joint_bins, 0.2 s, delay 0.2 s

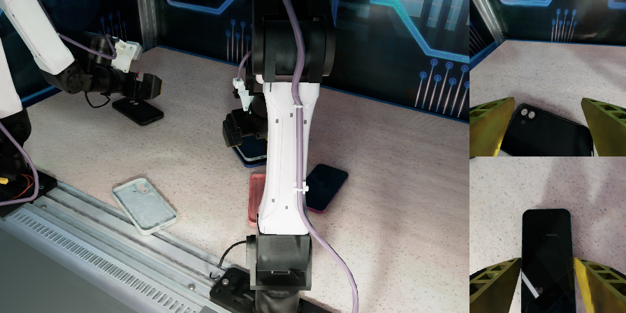R joints 32 106 61 -14 -10 -18, 351 -57 33, 33 42 -85, 79 -61 1, 71. L joints -7 91 21 46 -9 -7, 382 285 71, 91 4 -41, 6 -100 4, 93. Camera -371 -460 556, 70 43 -57, 53 -85 1

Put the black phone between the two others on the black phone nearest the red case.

129 133 126 128 129 131 83 128 128 128 128 128 128 255
